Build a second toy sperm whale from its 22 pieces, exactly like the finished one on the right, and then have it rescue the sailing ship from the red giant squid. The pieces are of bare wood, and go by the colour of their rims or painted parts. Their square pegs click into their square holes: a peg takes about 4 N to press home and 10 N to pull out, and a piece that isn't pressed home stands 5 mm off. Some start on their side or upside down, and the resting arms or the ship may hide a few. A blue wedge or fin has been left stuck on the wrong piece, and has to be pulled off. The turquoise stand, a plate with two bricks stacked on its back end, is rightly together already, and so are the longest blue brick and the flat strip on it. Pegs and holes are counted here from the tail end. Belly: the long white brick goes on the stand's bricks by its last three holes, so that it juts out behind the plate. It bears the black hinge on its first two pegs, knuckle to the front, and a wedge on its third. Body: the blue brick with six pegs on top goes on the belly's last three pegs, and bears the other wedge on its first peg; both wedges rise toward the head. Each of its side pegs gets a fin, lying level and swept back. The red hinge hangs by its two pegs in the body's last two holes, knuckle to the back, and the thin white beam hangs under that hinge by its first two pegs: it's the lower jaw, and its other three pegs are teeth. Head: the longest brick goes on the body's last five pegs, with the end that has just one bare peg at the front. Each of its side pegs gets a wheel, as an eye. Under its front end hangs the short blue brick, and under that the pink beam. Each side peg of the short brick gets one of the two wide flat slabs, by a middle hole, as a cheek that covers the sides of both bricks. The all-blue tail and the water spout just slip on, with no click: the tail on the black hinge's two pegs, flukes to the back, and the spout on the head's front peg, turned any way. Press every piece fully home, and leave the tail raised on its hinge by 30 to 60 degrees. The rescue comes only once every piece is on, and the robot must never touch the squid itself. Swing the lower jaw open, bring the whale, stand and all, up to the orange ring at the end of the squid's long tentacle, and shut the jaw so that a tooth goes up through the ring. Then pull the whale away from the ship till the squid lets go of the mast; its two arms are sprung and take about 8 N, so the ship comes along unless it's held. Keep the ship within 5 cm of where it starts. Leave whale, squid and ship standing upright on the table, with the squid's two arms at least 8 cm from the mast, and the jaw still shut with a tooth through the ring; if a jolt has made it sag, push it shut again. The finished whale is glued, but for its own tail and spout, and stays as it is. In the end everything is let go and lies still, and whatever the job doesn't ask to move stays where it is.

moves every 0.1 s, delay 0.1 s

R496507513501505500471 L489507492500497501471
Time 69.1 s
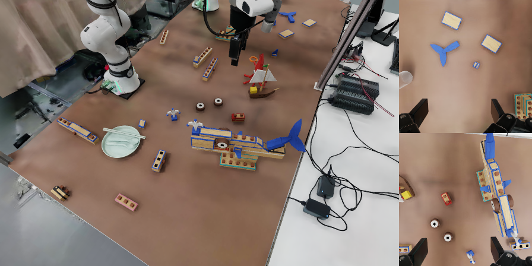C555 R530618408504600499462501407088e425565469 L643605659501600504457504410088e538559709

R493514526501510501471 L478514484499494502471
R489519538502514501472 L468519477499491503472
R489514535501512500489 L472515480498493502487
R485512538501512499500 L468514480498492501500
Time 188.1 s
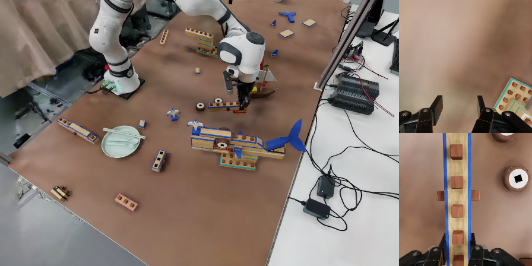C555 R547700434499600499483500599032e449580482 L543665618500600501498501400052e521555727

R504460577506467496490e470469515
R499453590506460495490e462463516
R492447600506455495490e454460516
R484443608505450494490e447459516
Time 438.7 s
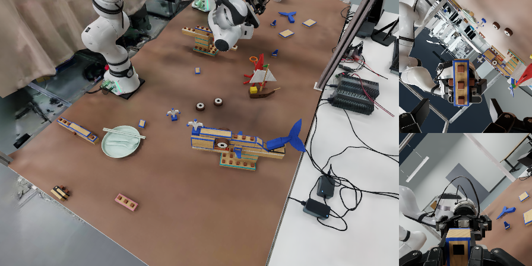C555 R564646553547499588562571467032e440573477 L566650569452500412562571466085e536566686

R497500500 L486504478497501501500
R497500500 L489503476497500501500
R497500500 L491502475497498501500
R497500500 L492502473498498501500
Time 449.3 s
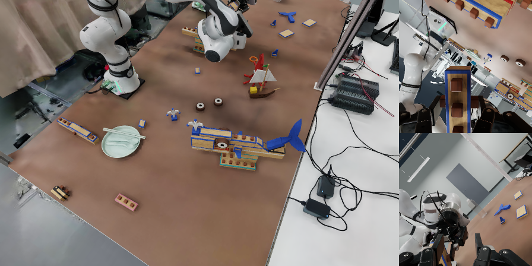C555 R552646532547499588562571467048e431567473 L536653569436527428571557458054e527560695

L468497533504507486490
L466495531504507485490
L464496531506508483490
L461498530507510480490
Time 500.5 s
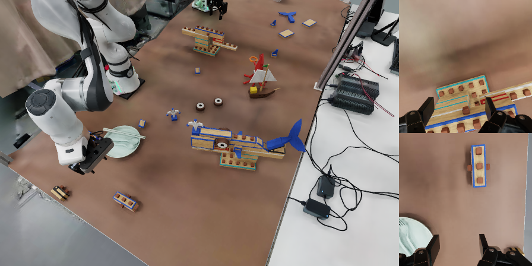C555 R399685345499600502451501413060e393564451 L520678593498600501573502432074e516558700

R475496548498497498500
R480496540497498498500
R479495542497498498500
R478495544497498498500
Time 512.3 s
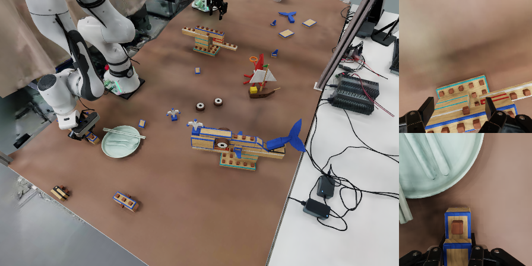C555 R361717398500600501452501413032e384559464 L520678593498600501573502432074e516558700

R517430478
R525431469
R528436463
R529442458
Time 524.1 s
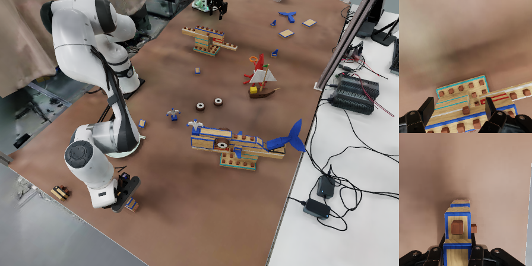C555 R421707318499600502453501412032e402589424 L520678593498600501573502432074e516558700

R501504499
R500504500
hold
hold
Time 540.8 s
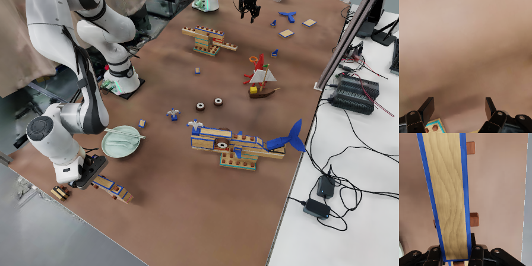C555 R391704335499600501452500412032e391574436 L576684592501600500568499426074e528563688

L625534512501509500500e553532467
L599528511501507500500e544527474
L602531520501507501500e549530478
L599533526500508501500e551532483
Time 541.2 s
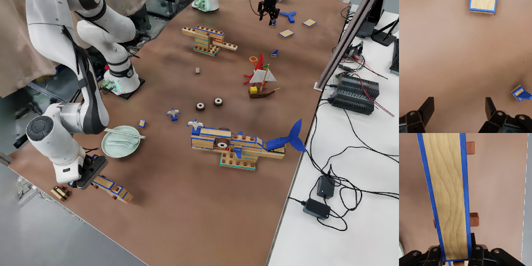C555 R391704335499600501452500412032e391574436 L611691602502600501563500422074e542570683

L603536534500508501500e556534489
L602537541499507502500e558535494
L591536541499506502500e554534498
L572531532499506502500e545531499
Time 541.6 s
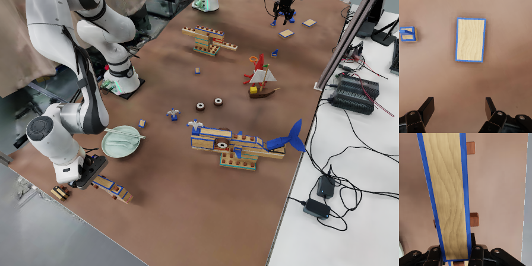C555 R391704335499600501452500412032e391574436 L636698616501600501559501419074e553575683

L547524516499505501500e532525497
L525517500499504501500e519518495
L511512491499503500500
L505509488499503500500
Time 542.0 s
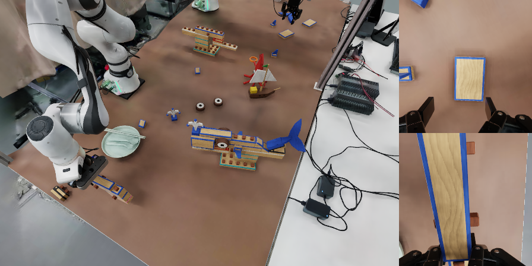C555 R391704335499600501452500412032e391574436 L646702623500600501557501418074e560579684

L505508490
L506508492
L507508494
L507508494
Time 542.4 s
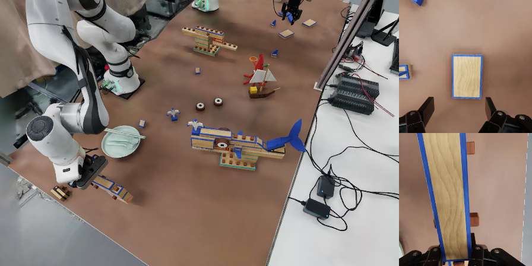C555 R391704335499600501452500412032e391574436 L647702621500600500556500417074e561580684

L505507495
L504505497
L502502498
hold
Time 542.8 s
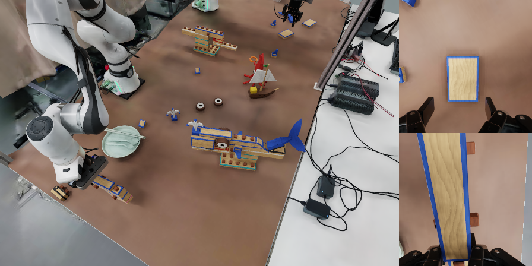C555 R391704335499600501452500412032e391574436 L648705620500600500555500417074e562582683

L499498501
L498497502
L498498502
L498498502
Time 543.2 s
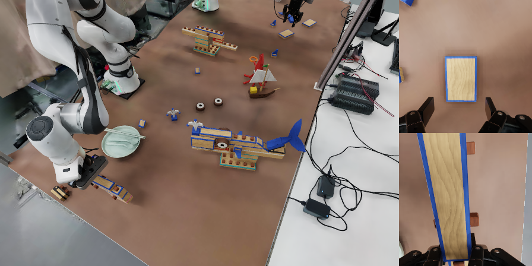C555 R391704335499600501452500412032e391574436 L648704620500600500555500417074e562582682

L498498502
L498498502
L498498502
L497498502
L497498501
L497498501
L497499501
L497499502
L497500503
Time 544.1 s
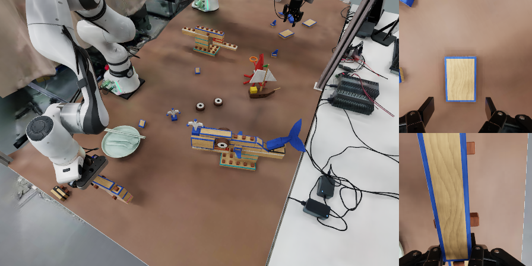C555 R391704335499600501452500412032e391574436 L648704620500600500555500417074e562582682

L497500503
L498500502
hold
hold
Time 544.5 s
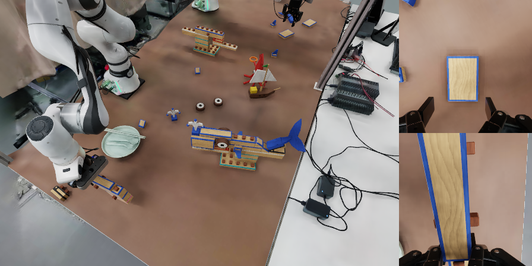C555 R391704335499600501452500412032e391574436 L648704620500600500555500417074e562581683

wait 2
R508492496499500500490e502498503
R530469486495500499490e509492510
R566433474490500498490e518483522
R611390467485500496490e528474538
R596405477488500497490e523478533
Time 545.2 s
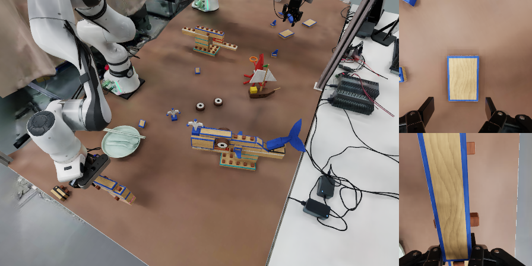C555 R403691329501600492453493412032e394571441 L648704621500600500555500417074e562581683

R622378490487500495490e524474545
R580417499492501496490e514483531
R609384510488502492490e514480542
R578417510492502494490e509487529
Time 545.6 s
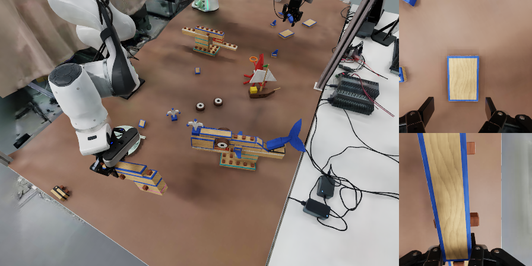C555 R440654327509597477455483413032e400563455 L648704621500600500555500417074e562581683

R615375531489501489490e508483544
R583408528493501492490e504488532
R612366556490500486490e500485547
R577403544493501489490e498490533
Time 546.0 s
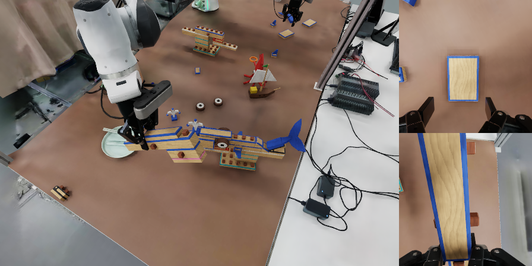C555 R471620339520592467454479414032e401558467 L648704621500600500555500417074e562581683

R597367577491500483490e490488545
R564406558495501488490e492492531
R575375591495500482490e484492540
R549412567497500487490e488495526
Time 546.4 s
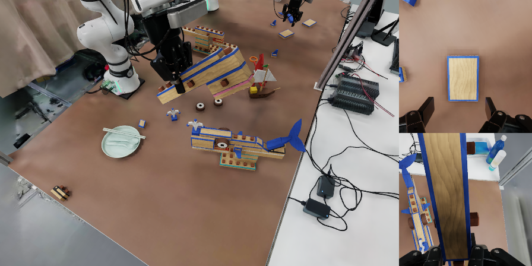C555 R495586362536585460454479414032e397555479 L648704620500600500555500417074e562581683

R554387596497499482490e480496532
R534422569499500488490e486498521
R534404592500499484490e479499523
R525400601501498482490e475500523
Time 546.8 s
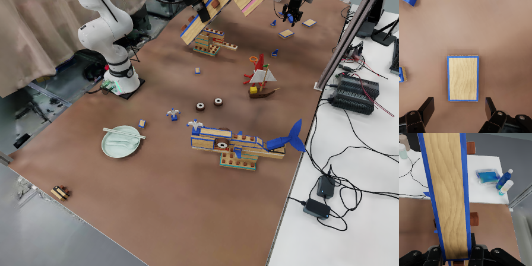C555 R505560385548578460454483413032e391554488 L648704620500600500555500417074e562581683

R518424576501499486490e481500515
R509432571502499487490e481501513
R503455547502500491490e488501507
R504475525503501494490e496500501
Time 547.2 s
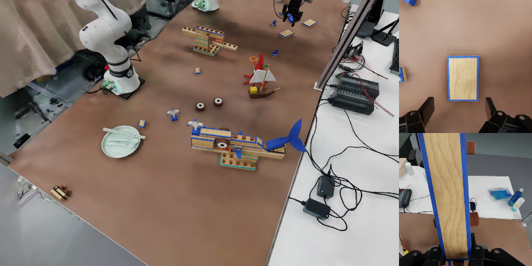C555 R508536411562569462456490411032e384555493 L648704620500600500555500417074e562581683

R506489510503502497490
R507498500503503499490
R507500496502503499490
R507500496502503499490
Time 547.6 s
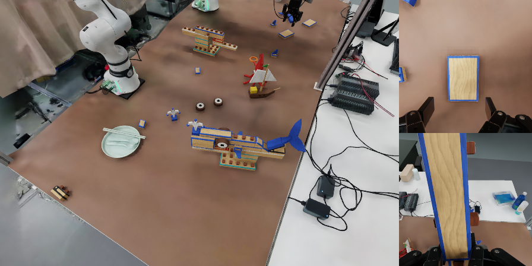C555 R507534414563569463456491410032e382555494 L648704620500600500555500417074e562581683

R507499496502503499490
R507499496
R507499496
R506498496
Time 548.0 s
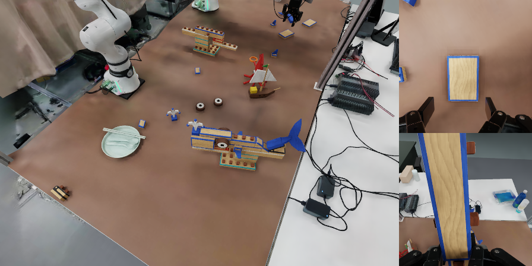C555 R508535413562569463455493411032e383555494 L648704620500600500555500417074e562581683

R504497497
R501497497
R499498498
R498499499
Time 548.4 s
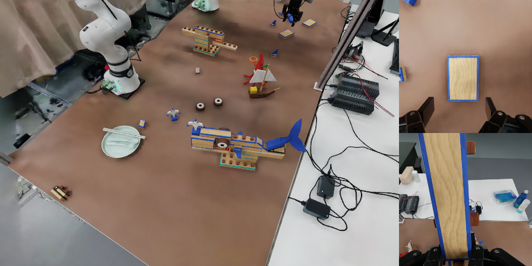C555 R510534413563569463454494411032e384555493 L648704620500600500555500417074e562581683

R497500500
R498501500
R498501500
R498501501
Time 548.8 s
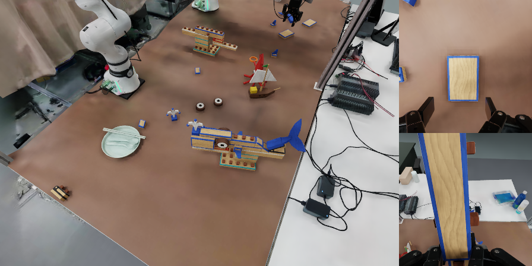C555 R510534412562568462454493411032e384555493 L648704620500600500555500417074e562581683

R498501501
R499501501
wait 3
R506506505502499501490e502500498
R526523518507497502490e509499493
R555549540514495504490e520499486
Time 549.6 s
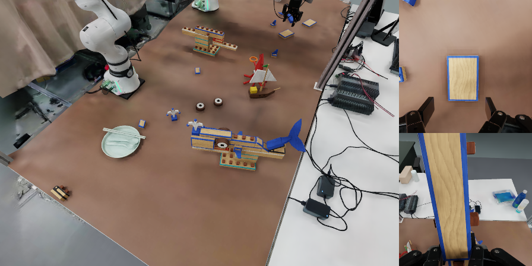C555 R512537416561571465455495411032e386554492 L648704620500600500555500417074e562581683

R588579568521493507490e535499479
R575568556517494506490e532500482
R587589582522493510490e544502481
R557561557516495507490e532502488
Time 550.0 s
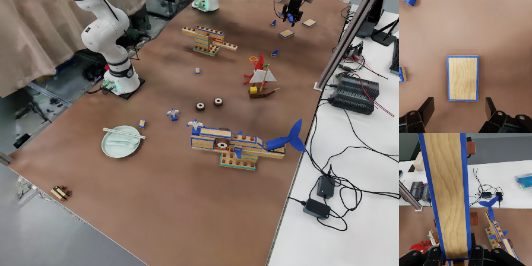C555 R535560436555581482460507409032e395555488 L648704620500600500555500417074e562581683

R567585595521494511490e543505490
R546560572516496508490e531504494
R554592617521495515490e546509498
R537568587516496511490e535507499
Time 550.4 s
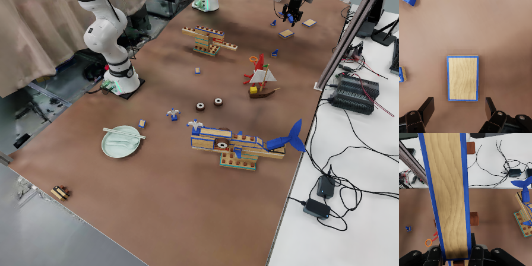C555 R550583464545589498462517409032e407556487 L648704620500600500555500417074e562581683

R537601631519496519490e550513506
R524574594514497514490e536510506
R514604638516497521490e549517517
R507574599512498515490e535513514
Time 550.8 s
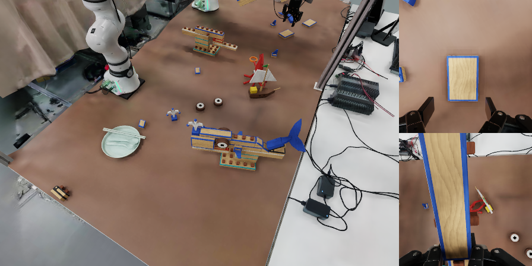C555 R557607495530595510462522410032e417559489 L648704620500600500555500417074e562581683

R490600635511498523490e543520526
R489570593508499517490e530515519
R469594623507500523490e536522531
R476566584506500516490e525516522
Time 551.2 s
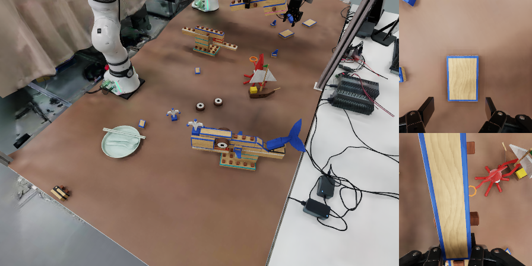C555 R551637536507598517459518411032e429565498 L648704620500600500555500417074e562581683

R455585607504500522490e529523533
R438594615501500524490e528527541
R448572587501501519490e520521532
R442573584499501519490e518523535
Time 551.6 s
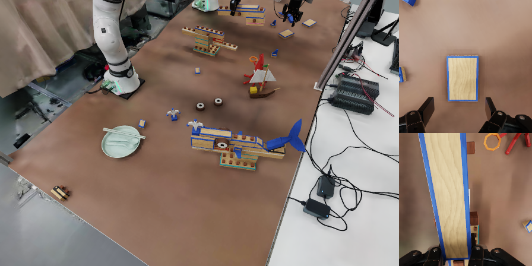C555 R535663568486598514457507410032e436572508 L648704620500600500555500417074e562581683

R446560566499501516490e513520530
R456544547499502513490e509516522
R472525527501502509490e505509512
R487508510502502506490
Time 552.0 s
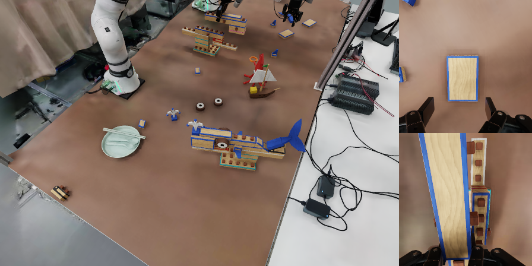C555 R522677583476597510457499410032e439576516 L648704620500600500555500417074e562581683

R497497500503502504490
R500493497504503503490
R499493498504502503490
R498495499504502503490
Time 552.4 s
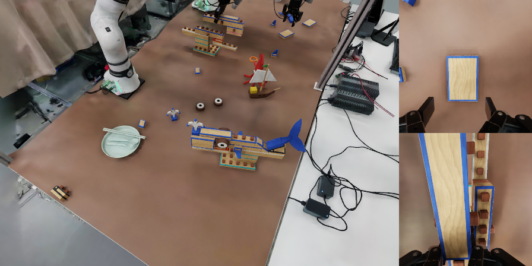C555 R522677584475596511456499410032e440577517 L648704620500600500555500417074e562581683

R498495498503501502490
R499496498
R498497498
R498498499
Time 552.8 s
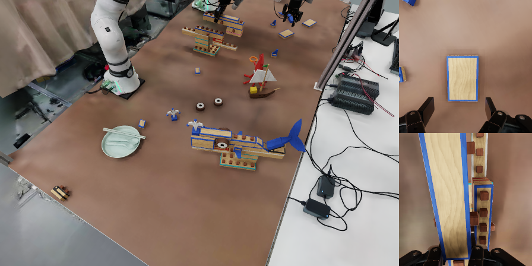C555 R522677583474596513455500411032e440577516 L648704620500600500555500417074e562581683

R497498500
R498499500
R498500500
R498501500
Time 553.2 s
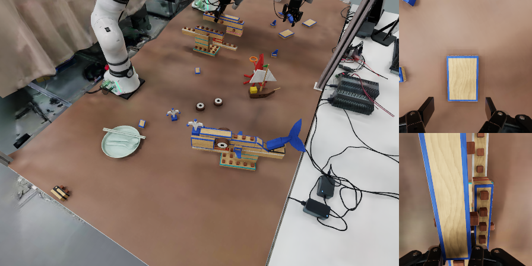C555 R522676583473595513456500410032e440577516 L648704620500600500555500417074e562581683

R498501500
R498501500
R498501500
R498501500
R498501500
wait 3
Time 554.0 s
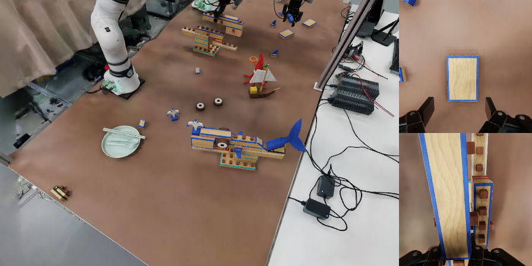C555 R521676583473595513456500410032e439577516 L648704620500600500555500417074e562581683

hold
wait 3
R499500489499501500490
R495500479498502499490
R493501471498503499490
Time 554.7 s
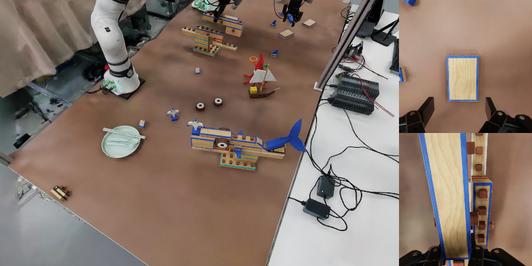C555 R520677581473595513455500411032e438575515 L648704620500600500555500417074e562581683

R492501467498503499490
R493501472498502499490
R494503481
R496506490
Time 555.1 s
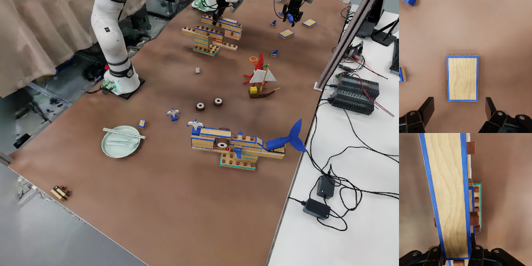C555 R518677575474596513453499412032e436573513 L648704620500600500555500417074e562581683

R497510496
R498511498
R499509499
R498507501
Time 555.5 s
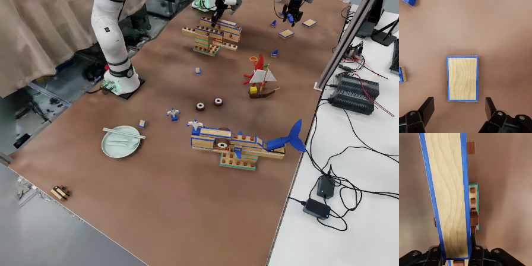C555 R517680574474596513452499412032e435572512 L648704620500600500555500417074e562581683

R498507502
R499505502
R498506503
R497506503
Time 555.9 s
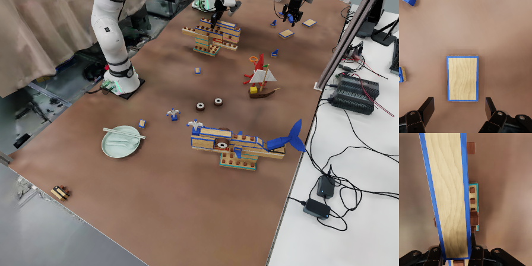C555 R516681574474596512452499412032e435572512 L648704620500600500555500417074e562581683

R498505503
R499503502
hold
hold
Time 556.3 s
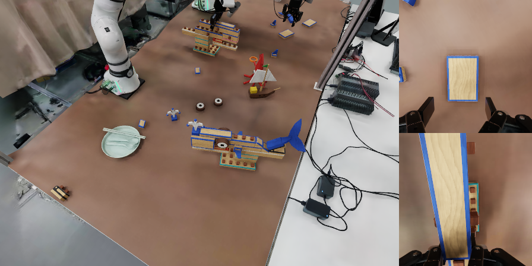C555 R516682574474596512453499412032e435572513 L648704620500600500555500417074e562581683

hold
R501503502
R502506503
R503509503
R503509503
R503508502
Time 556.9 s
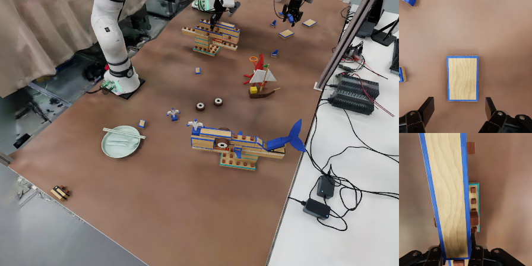C555 R516683575475596513453499412032e435572513 L648704620500600500555500417074e562581683

R503507502
R503507502
R503507502
R503507502
R503506501
